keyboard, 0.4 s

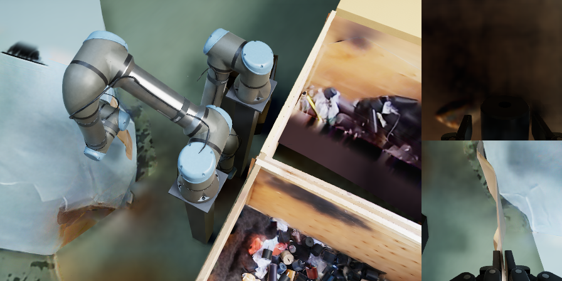R -468 1466 855, -1 89 46, -99 -8 13, 7. L -44 2173 761, 13 98 16, -78 20 -59, 65. Camera 2197, 0 90 43, 100 0 0

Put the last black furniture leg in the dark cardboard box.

R> x7 L> x2
